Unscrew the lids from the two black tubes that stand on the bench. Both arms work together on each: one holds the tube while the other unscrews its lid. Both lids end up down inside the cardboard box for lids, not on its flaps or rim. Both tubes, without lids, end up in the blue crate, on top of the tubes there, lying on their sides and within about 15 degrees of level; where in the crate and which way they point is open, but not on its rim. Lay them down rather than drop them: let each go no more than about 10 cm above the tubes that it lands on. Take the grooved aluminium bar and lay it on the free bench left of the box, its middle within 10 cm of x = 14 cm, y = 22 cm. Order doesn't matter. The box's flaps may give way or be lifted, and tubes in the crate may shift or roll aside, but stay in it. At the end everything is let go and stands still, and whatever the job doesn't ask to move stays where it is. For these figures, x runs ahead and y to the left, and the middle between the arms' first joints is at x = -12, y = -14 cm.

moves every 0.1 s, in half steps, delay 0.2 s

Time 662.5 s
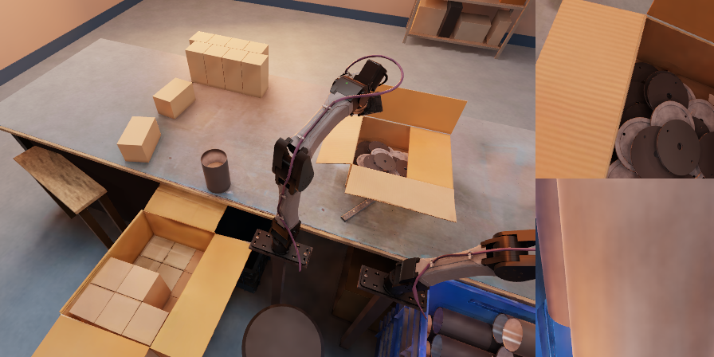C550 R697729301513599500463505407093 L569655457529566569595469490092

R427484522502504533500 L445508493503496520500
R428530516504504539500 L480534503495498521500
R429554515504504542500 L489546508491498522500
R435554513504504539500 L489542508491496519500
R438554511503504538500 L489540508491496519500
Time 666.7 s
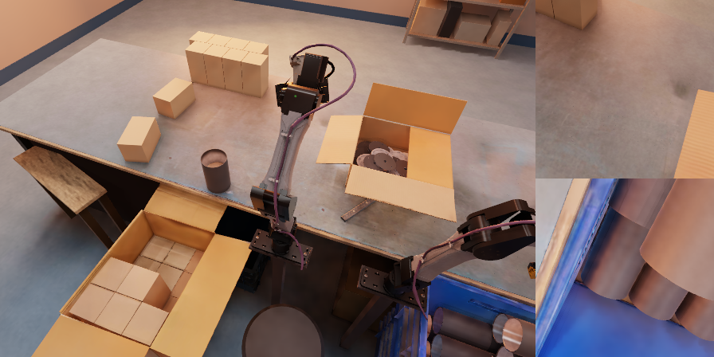C550 R685708322508600502508501400093 L520631447502545589599488504093

R461476579507458500500 L447438462525496507500
R460478580507458500500 L450430460529496509500
R461480581507458500500 L451420457533494508500
R458482581508460501500 L457416455536496511500
R456482582507460500500 L458408454540492513500
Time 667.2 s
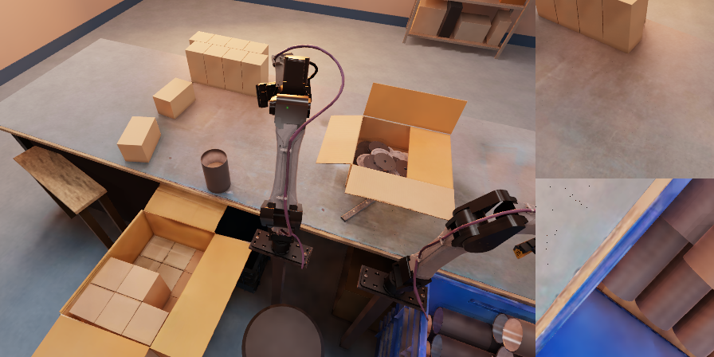C550 R682703336511599505533501406093 L505625441488538592599494515093

R452484583507460500500 L463404453541492515500
R451486579507462500500 L469406455539492516500
R450488580506462498500 L477412462536494515500
R445492580506460498500 L489420468532498513500
R449494575504462499500 L497428475530502513500
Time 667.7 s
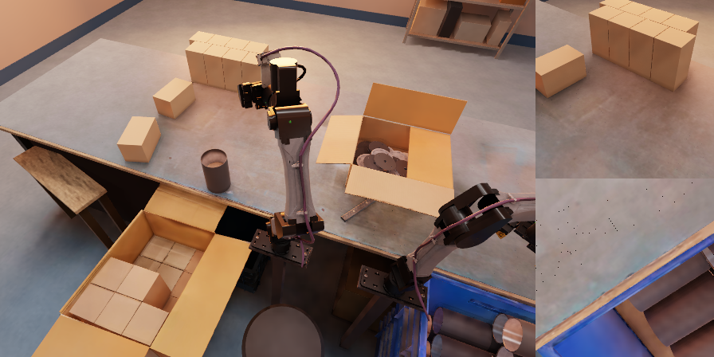C550 R677699353514599509557499418093 L492615431471522593595499530092

R449494575505462496500 L506438481527506510500
R449498575504462495500 L516450491520510507500
R450500570504464495500 L522458493519512506500
R450498567502464493500 L521460495516510505500
R452498566503464490500 L518462494516508505500
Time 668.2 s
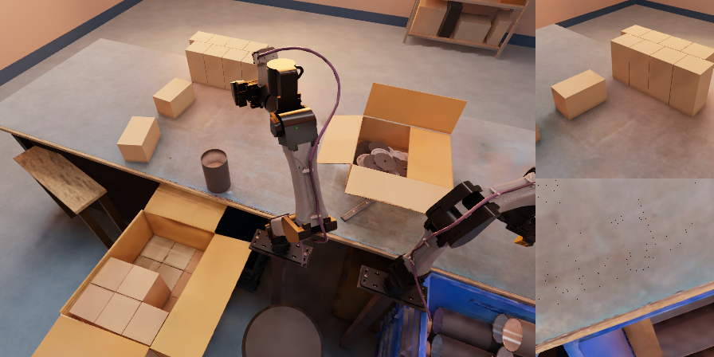C550 R668698367513599512575498433093 L490610428467516593594500534093

R456500562502466489500 L517462492516508505500
R454500562500464487500 L514464492516506505500
R454500559499464486500 L512464493516506505500
R458500554499468486500 L511464492516506505500
R456500552499468486500 L512464493516506505500
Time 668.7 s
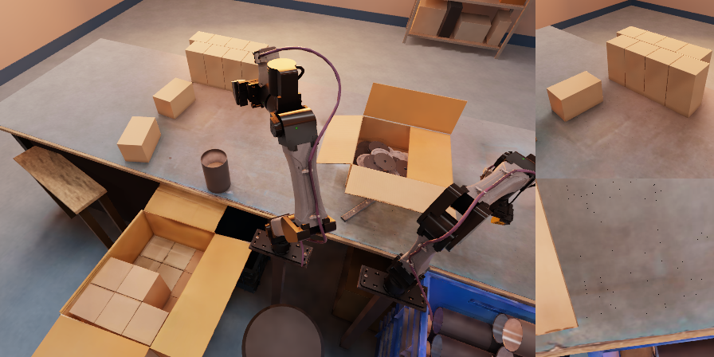C550 R655698383512598516590496456093 L490610428468515594595500532093

R455500551498466484500 L512464493516506505500
R459500545499470486500 L514464492515506504500
R455500543498468484500 L511466492515506504500
R451498544498466484500 L511466492515506504500
R459500538499472486500 L512466493515506504500
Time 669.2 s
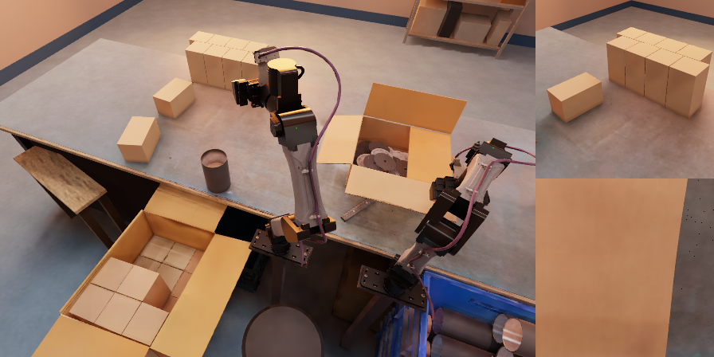C550 R644698394514597518597490479093 L490610428468515594595501532093

R455500536499470486500 L514466492515506504500
R449500535500468483500 L515466494515506504500
R455500531498472484500 L512466493515506504500
R450498530500470483500 L512466493515506504500
R449498528500470483500 L511466492515504504500
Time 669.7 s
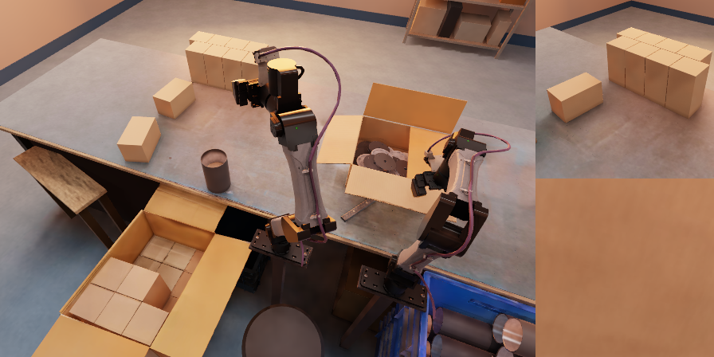C550 R632698402515597519599484502093 L491610428468515594595501532093

R452498526501474484500 L511466492515506504500
R442498523499472486500 L511466492515504504500
R440498520500472483500 L511466492515504504500
R443500517499474486500 L511466492515506504500
R441500514499474486460 L508466491515504504500
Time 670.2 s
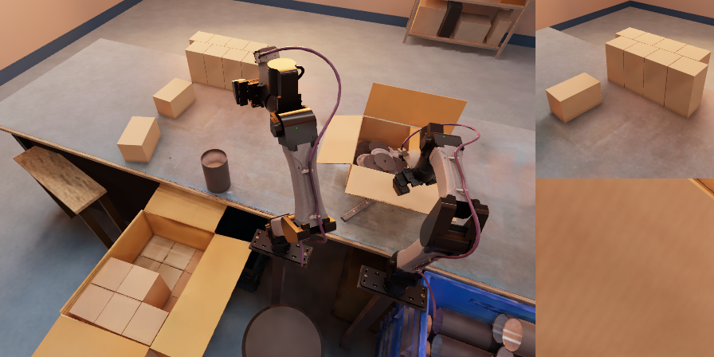C550 R617698408517596521593477528093 L491610428469515594595500531093

R440500510498474484460 L511466492515504504500
R442502508496476485475 L512466493515506504500
R437502502496474485500 L511466492515506504500
R437504499492474483500 L511466492515506504500
R444504499494478485500 L512466493515506504500
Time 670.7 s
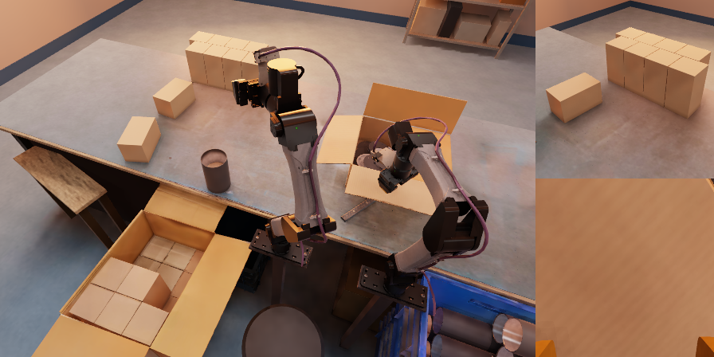C550 R602697411518595525582471549050 L491610428469515594595500532093

R442504496492476483500 L514466492515506504500
R441500491491474482500 L514466492515506504500
R448498491492478483500 L512466493515506504500
R448500486491474482500 L512466493515506504500
R447502482492472479500 L512466493515506504500
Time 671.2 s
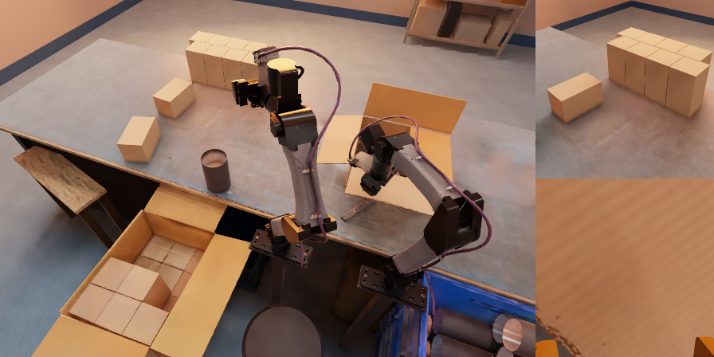C550 R585698410519594527566467568050 L490610428468515594595500532093

R461500484494478482500 L514466492515506504500
R459504481491474482500 L514466492515506504500
R459506478492470479500 L512466493515506504500
R452510476489460476500 L512466493515506504500
R454514475489456476500 L512466493515506504500
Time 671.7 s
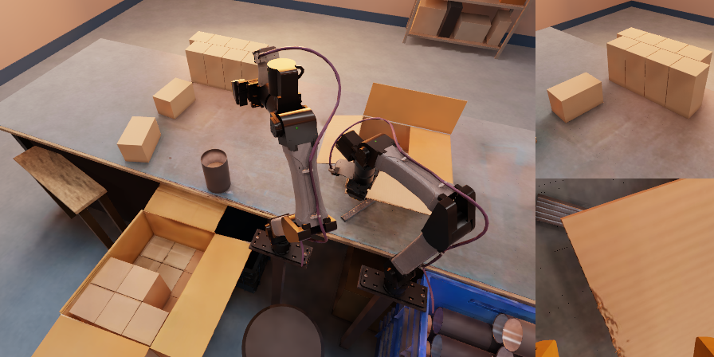C550 R575698407520594528550466579050 L490610428468515594595500532093

R476510485491468477500 L514466492515506504500
R486510488492470479500 L514466492515506504500
R492510489492472479500 L512466493515506504500
R489512488492470479500 L512466493515506504500
R494512489492476479500 L512466493515506504500
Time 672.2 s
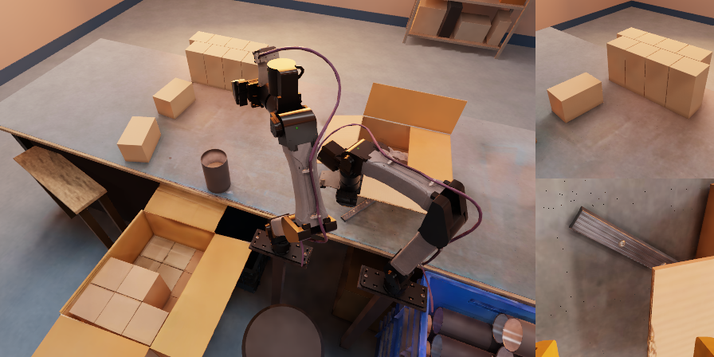C550 R565701403521593529528466590050 L490610428468515594595500532093

R498512491490478480500 L514466492515506504500
R501512492491478482500 L514466492515506504500
R500512490491478482500 L512466493515506504500
R500514490493476480500 L512466493515506504500
R500516490492476479500 L512466493515506504500
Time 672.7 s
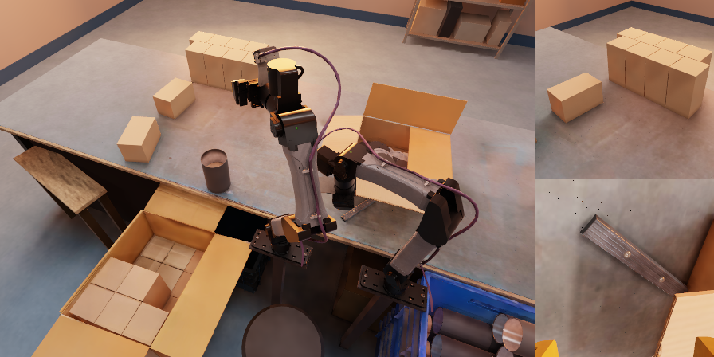C550 R561702401521593529513467594050 L490610428468515594595500532093

R507516492493482480500 L514466492515506504500
R511514494492488483500 L514466492515506504500
R515512496494494485500 L512466493515506504500
R515512496495496486500 L512466493515506504500
R515512496495496486500 L512466493515506504500
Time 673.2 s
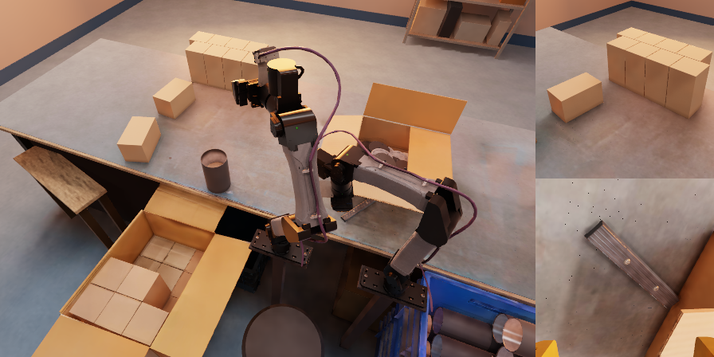C550 R559702400521593530503468595050 L490610428468515594595500532093

R515512496495496486500 L514466492515506504500
R515512496495496486500 L514466492515506504500
R515512496495496486500 L512466493515506504500
R515512496495496486500 L512466493515506504500
R515512496495498486500 L512466493515506504500
R514510495496498488500 L514466492515506504500
R514510495496498488500 L514466492515506504500
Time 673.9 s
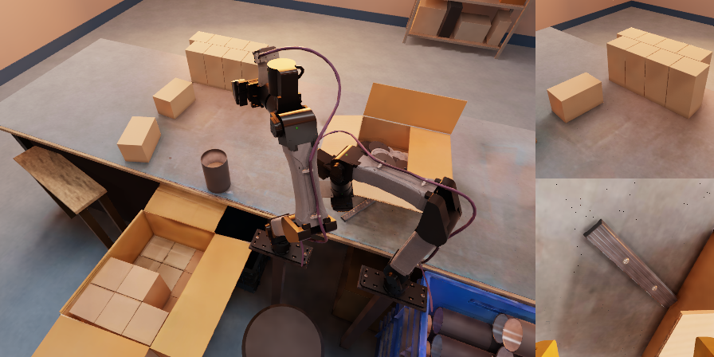C550 R559703400522593530502469595050 L490610428468515594595500532093

R514510495494498489500 L512466493515506504500
R512510493494498489500 L512466493515506504500
R512510493494498489500 L512466493515506504500
R512510493496498491500 L512466493515506504500
R512510493496498491500 L514466492515506504500
R512510493496498491500 L514466492515506504500
R512510493496498491500 L514466492515506504500
R512510493496498491500 L512466493515506504500
R511508494496498491500 L512466493515506504500
R508504497497500492500 L512466493515506504500
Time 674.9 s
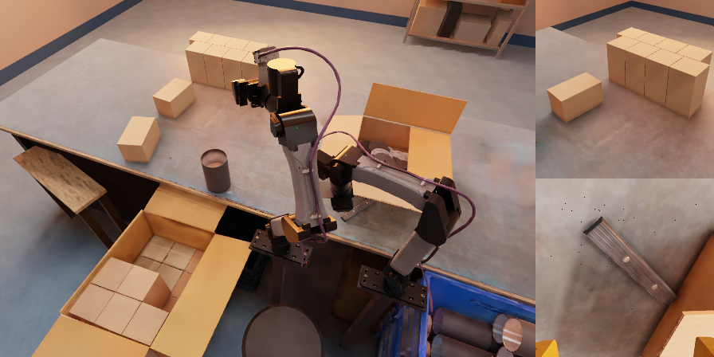C550 R559703400523593530501469595050 L490610428468515594595500532093

R506502498 L512466493515506504500
L512466493515506504500
L514466492515506504500
L515466494515506504500
L514466492515506504500
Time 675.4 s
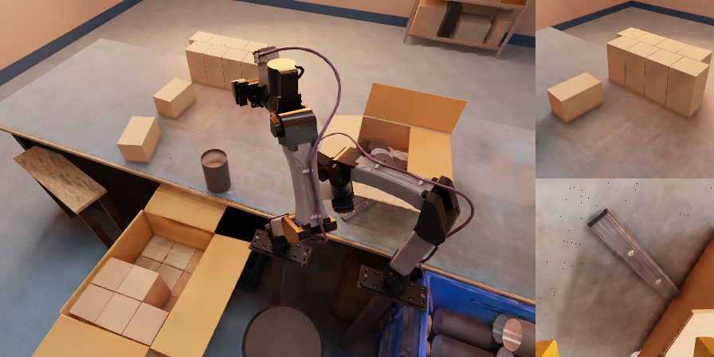C550 R560704399526592529500470596050 L490610428468515594595500532093

L512466493515506504500
L511466492515504504500
L511466492515504504500
L511466492515504504500
L508466491515504504500
L508466491515504504500
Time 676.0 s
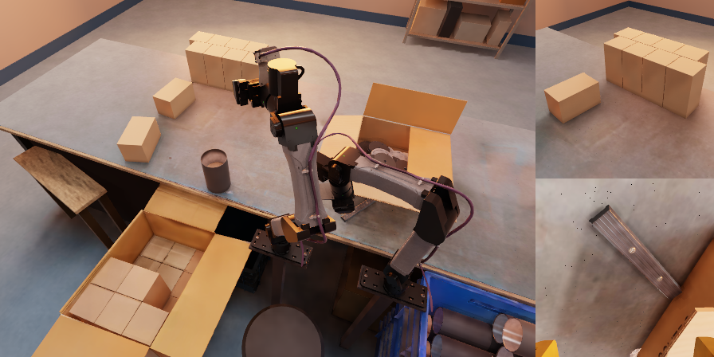C550 R561704399527592528499471596050 L491610428469515594595500531093

R498510501497492500500 L508466491515504504500
R500520503495486496500 L511466492515504504500
R501542504488474491500 L511466492515504504500
R500560507484464489500 L511466492515504504500
R497572512483458488500 L511466492515504504500
R492574516483454490500 L510466493515504504500
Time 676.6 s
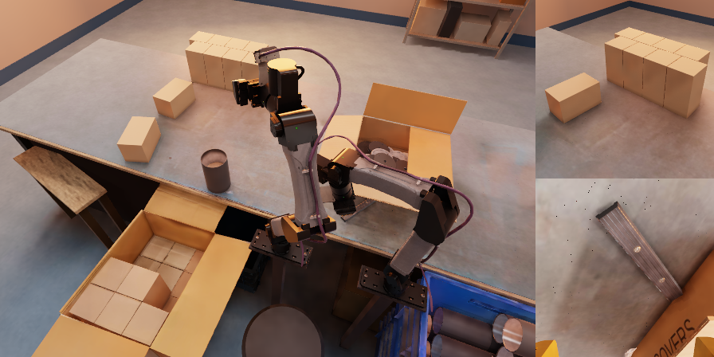C550 R562708398530592525488477597050 L491610428469515594595500531093

R491574519484454492500 L508466491515504504500
R490572520482452493500 L508466491515504504500
R491572519482452493500 L511466492515504504500
R491574519482452493500 L511466492515504504500
R502570523488462497500 L511466492515504504500
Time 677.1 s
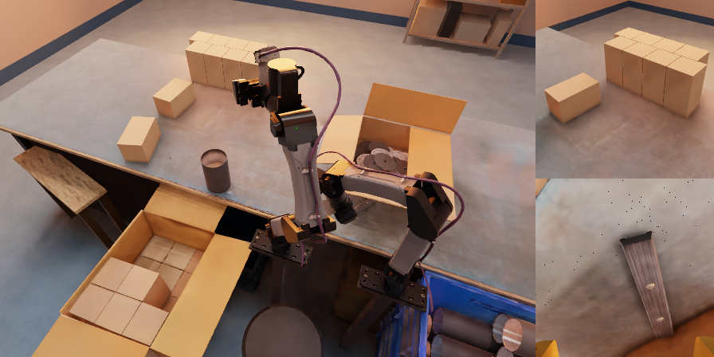C550 R563722398534592522460493591050 L491610428469515594595500531093

R511568529492472499500 L508466491515504504500
R523562538498484504500 L508466491515504504500
R525556541502490506500 L511466492515504504500
R516542535503492508500 L511466492515504504500
R511536532505494506500 L511466492515504504500
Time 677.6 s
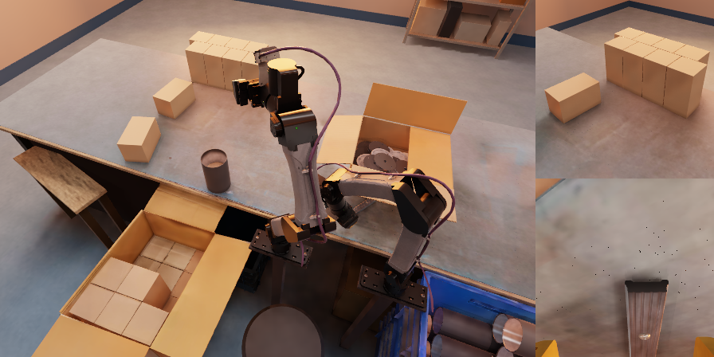C550 R568734401535592519446503584050 L491610428469515594595500531093

R508532531505494506500 L508466491515504504500
R512534526504496505500 L508466491515504504500
R510526520 L511466492515504504500
R508522517 L511466492515504504500
R508520517 L511466492515504504500
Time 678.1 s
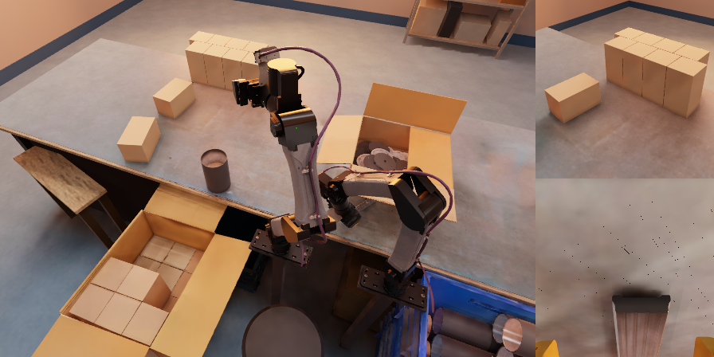C550 R570739405534592520445502583050 L491610428469515594595500531093

R509522516 L508466491515504504500
R509524516 L508466491515504504500
R509522516 L510466493515504504500
R509522516 L511466492515504504500
R508518514 L511466492515504504500
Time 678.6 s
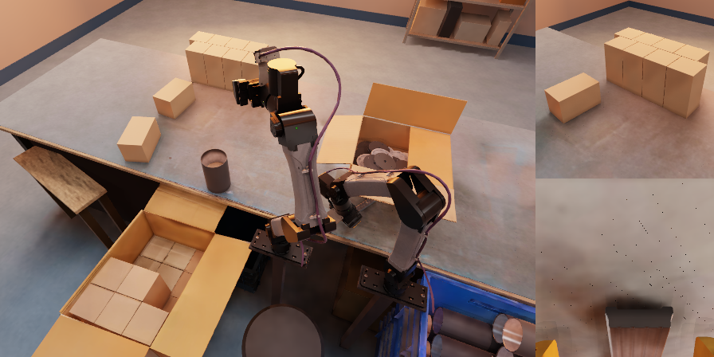C550 R572742406533592520444502583050 L491610428469515594595500531093

R504514509 L508466491515504504500
R503510508 L508466491515504504500
R502510506502500503462 L511466492515504504500
R502510506502500503462 L511466492515504504500
R504510505502500503480 L511466492515504504500
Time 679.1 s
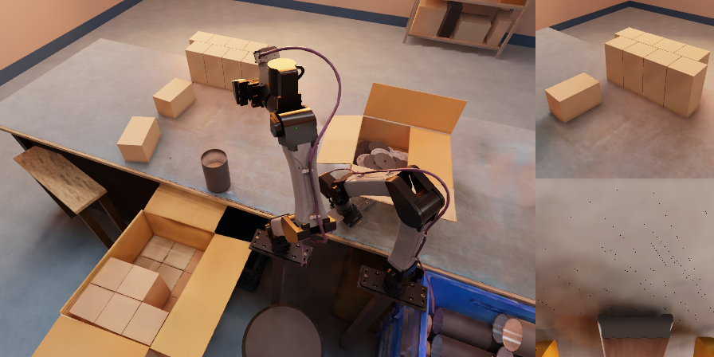C550 R573743407533592521444501583041 L491610428469515594595500531093

R504510505502502503489 L510466493515504504500
R502510503502502503489 L508466491515504504500
R502510503502502503489 L510466493515504504500
R502510503 L511466492515504504500
R502510503 L511466492515504504500
R502510503 L508466491515504504500
R502510503 L508466491515504504500
R504510502 L511466492515504504500
R504510502 L511466492515504504500
R504510502 L511466492515504504500
R504510502 L508466491515504504500
R504510502 L508466491515504504500
R504510502 L511466492515504504500
R504510502 L511466492515504504500
R504510502 L511466492515504504500
R504510502 L508466491515504504500
R504510502 L508466491515504504500
R504510502 L511466492515504504500
R504510502 L511466492515504504500
R504510502 L511466492515504504500
R504510502 L510466493515504504500
R504510502 L508466491515504504500
R504510502 L508466491515504504500
R504510502 L511466492515504504500
R504510502 L511466492515504504500
R504510502 L511466492515504504500
R504510502 L511466492515504504500
R504510502 L511466492515504504500
R504510502 L508466491515504504500
R504510502 L508466491515504504500
R504510502 L508466491515504504500
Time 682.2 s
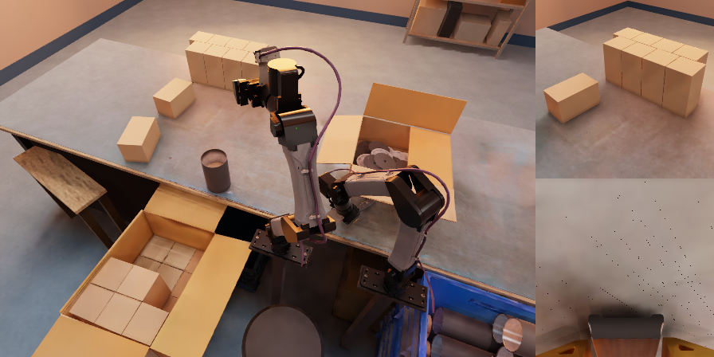C550 R573743408533592521443501582024 L491610428469515594595500531093

R504510502 L510466493515504504500
R504510502 L510466493515504504500
R499502498 L511466492515504504500
R493496498 L511466492515504504500
R475480496500506503490 L511466492515504504500
R458464497501510504490 L508466491515504504500
R438456506500516503490 L508466491515504504500
R428454514500520503490 L508466491515504504500
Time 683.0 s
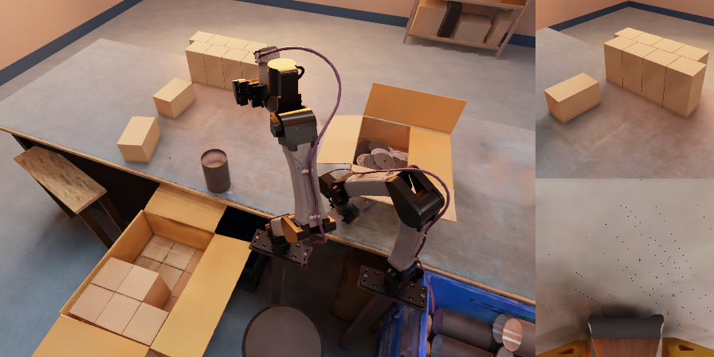C550 R571742408533592521444501583024 L491610428469515594595500531093

R426464518498526501490 L511466492515504504500
R431470514494528499490 L511466492515504504500
R432474513494528499490 L511466492515504504500
R432472513493526500490 L510466493515504504500
R434476512493522500490 L508466491515504504500
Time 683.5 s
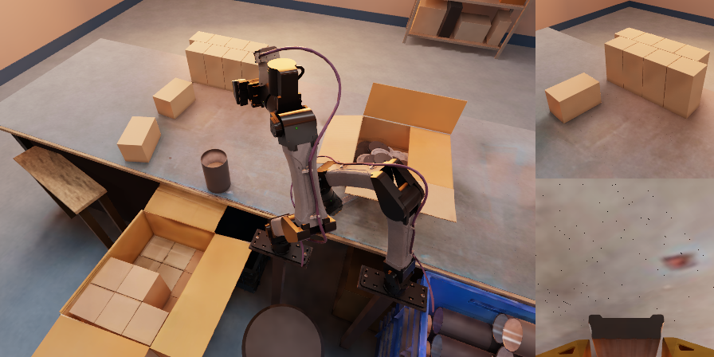C550 R555736416534592521453497588024 L491610428469515594595500531093

R432480513492516499490 L508466491515504504500
R432484513490510497490 L511466492515504504500
R432486513490504497490 L511466492515504504500
R434486512489498498490 L511466492515504504500
R437486509489494498490 L510466493515504504500
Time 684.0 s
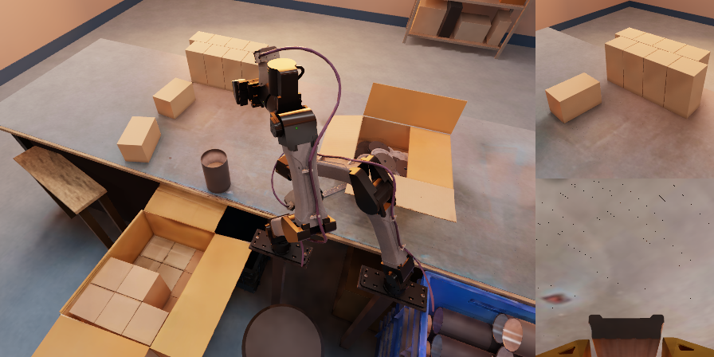C550 R539734424534592520458496591024 L491610428469515594595500531093

R439488505489480496490 L511466492515504504500
R441490501489468496490 L511466492515504504500
R443492500488456494490 L510466493515504504500
R444492504490448493490 L508466491515504504500
R442494508491444494490 L508466491515504504500
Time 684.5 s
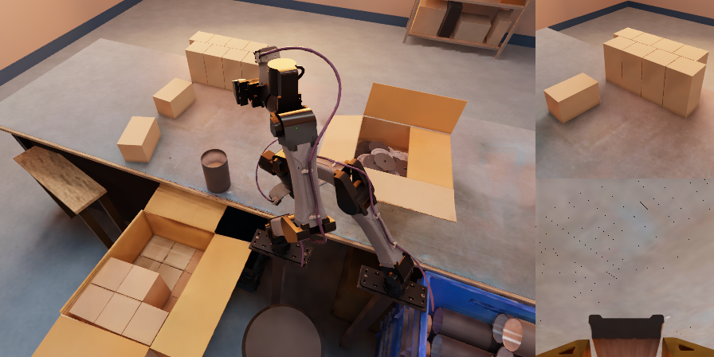C550 R526734429531592524448496585024 L491610428469515594595500531093

R440496510492442493490 L511466492515504504500
R437498509495440494490 L508466491515504504500
R434502512498440497490 L508466491515504504500
R433504510499440498490 L508466491515504504500
R426504515501440502490 L512466493515506504500
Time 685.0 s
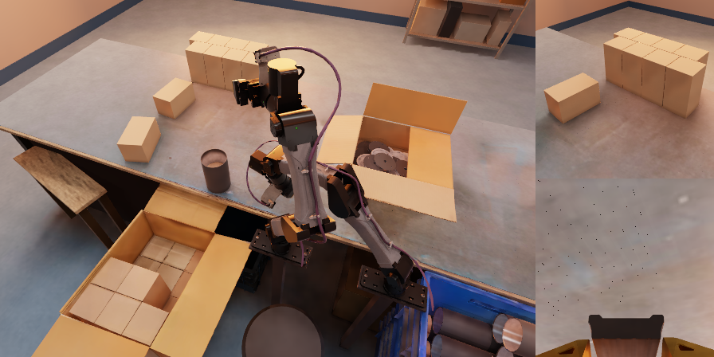C550 R516734431525592528425500566024 L491610428469515594595500531093

R424506519502444503490 L512466493515506504500
R426508518504448505490 L512466493515506504500
R441504514502462506490 L512466493515506504500
R452510509502472506490 L512466493515506504500
R459512508500480507490 L512466493515506504500
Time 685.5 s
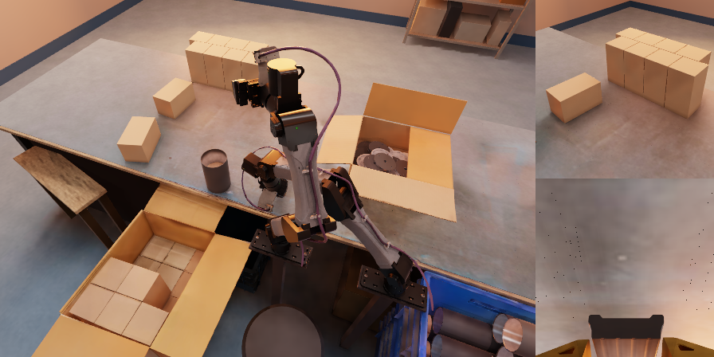C550 R506738433518592535407503538024 L491610428469515594595500532093

R462512506500486507490 L512468493514506505500
R467516502500490507490 L511474492512504503500
R468514501500492510490 L508482494507502502500
R468512501500494510490 L505490496
R472516499500494510490 L502494499
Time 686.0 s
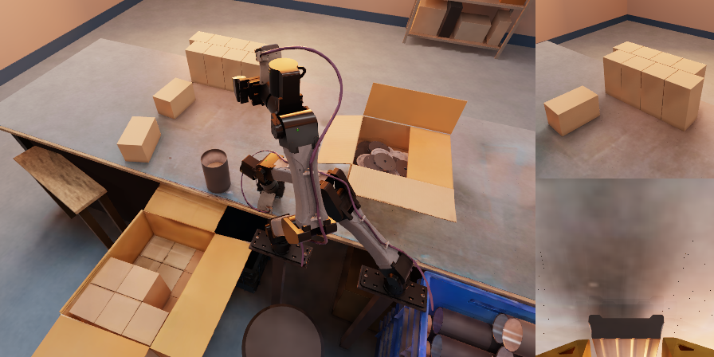C550 R504741434516592536405504532024 L492606427470509595595500530093

R476520495498494507490
R477524492498494507490
R477516492498494507490
R480514493496496505490
R478508494498496507490
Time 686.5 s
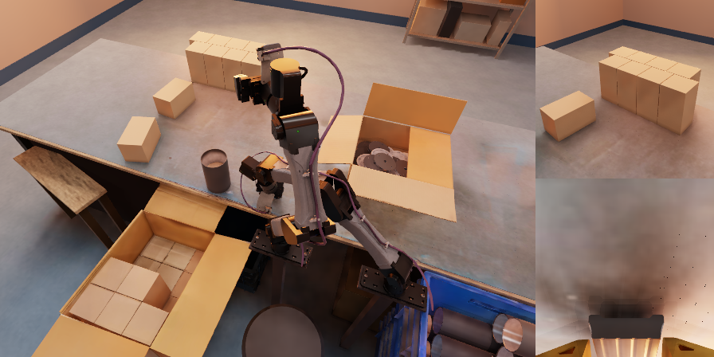C550 R503743435514592537405502531024 L492605427471508595596500529093

R478506494498496507490 L497502502
R478506494498496507490 L497504502
R480506493498496507490 L497504502
R480506493498496507490 L497504502
R480508493498496507490 L497504502
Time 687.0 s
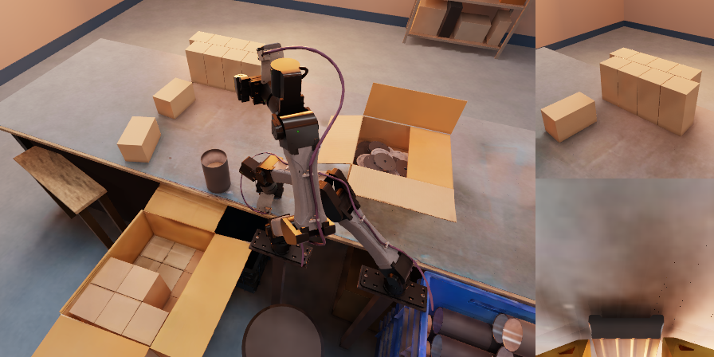C550 R503743435514592537405502531024 L492605426471508595596500529093

R480508493496496505490 L497504502
R481508491496496505490 L497504502
R480506493496496505490 L497504502
R480506493498496507490 L497504502
R478506494498496507490 L497504502
R480506493498496507490 L497504502
R480506493496496505490 L497504502
R480506493496496505490 L498504504
R480506493498496507490 L500504503
R478506494498496507490 L500504503
R480506493498496507490 L500504503
R480506493496496505490 L500504503
R480506493496496505490 L500504503
R480506493498496507490 L500504503
R480506493498496507490 L500504503
R478506494498496507490 L500504503
R480508493496496505490 L500504503
R480508493496496505526 L500504503
R480506493498496507526 L500504503
R480506493498496507519 L500504503
R480508493496496505500 L500504503
R480508490496496505500 L500504503
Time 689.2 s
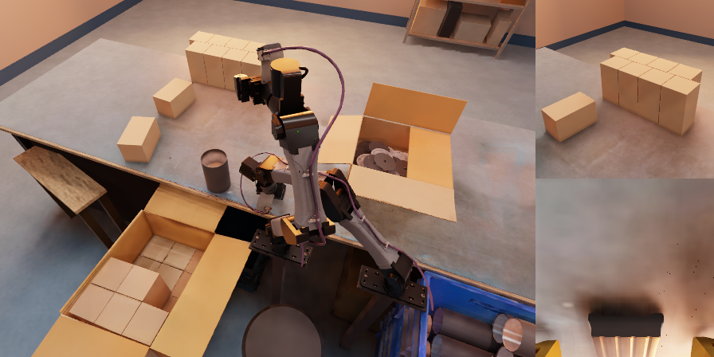C550 R503743435514592537405502531048 L492605426471508595596500530093

R480508490496496505500 L500502503
R481488491496496505506
R483468490496496505506
R484458489494500512540
R489458486491504514538
R497454480485512526521
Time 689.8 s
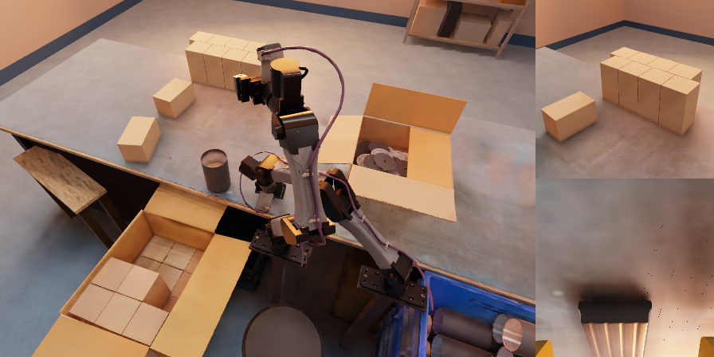C550 R502740436512591539405500531071 L492605426471508595596500530093

R497436480483522538500
R492422479481528549500
R484408489484534559500
R473412490485534564500
R461422491486534565500
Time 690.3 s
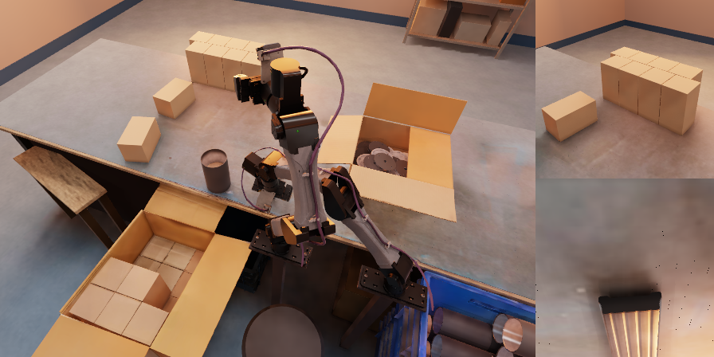C550 R504737432506596529409493541092 L492605427470508595595500530093

R450434493484534566500
R442440493484534566500
R438442496484534569500
R436438500485534571500
R431434504486534572500
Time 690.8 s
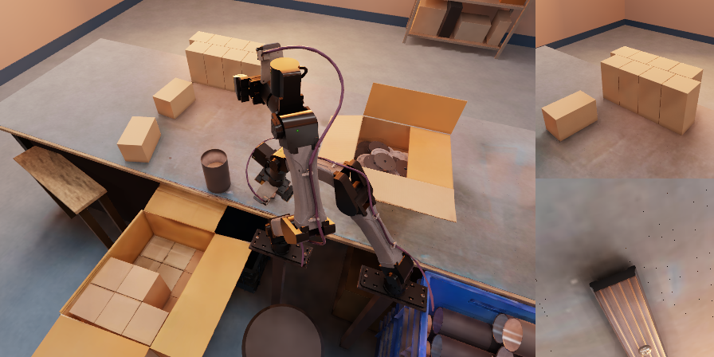C550 R503734431486597520424477560092 L492605427470508595595500530093

R426430508488534574500
R423426510488532574500
R420426512489532576500
R419424515489530576500
R419420515487530577500
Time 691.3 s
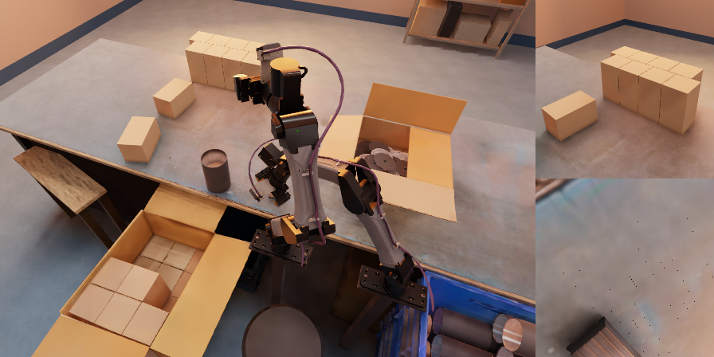C550 R497736430464592516447466577092 L492605427470508595595500530093

R419414518487528577500
R418410521488528578500
R421406524488528578500
R422402523488526578500
R424404522488526578500
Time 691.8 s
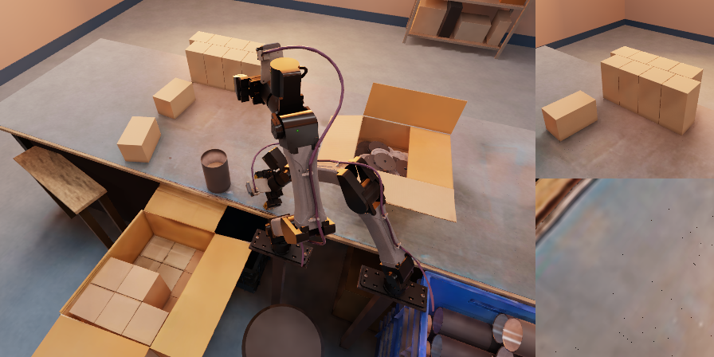C550 R490738431443580517475463590092 L492605427470508595595500530093

R427404522488524578500
R431406521487522580500
R434408522487520580500
R437414522487520580500
R443424520487518577500
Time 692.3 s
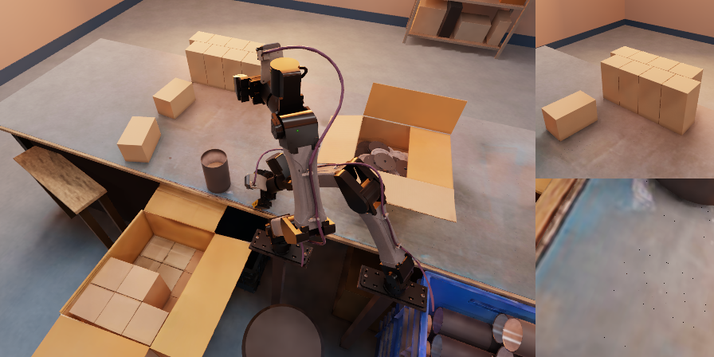C550 R483736434425562523505470595092 L492605427470508595595500530093

R454436515491510562500
R458452511490508557500
R460456507488508558500
R465458503492506553500
R468460501492506556500
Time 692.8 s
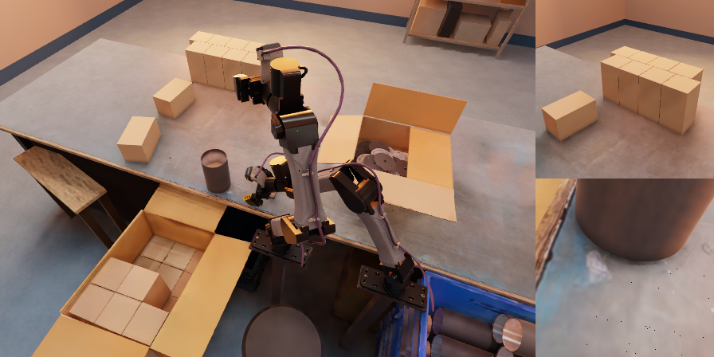C550 R478733437414541531526482595092 L492605427470508595595500530093

R470456503491508559500
R472452503493508558500
R474452499495506551500
R478448497500502540500
R479444495505500531500
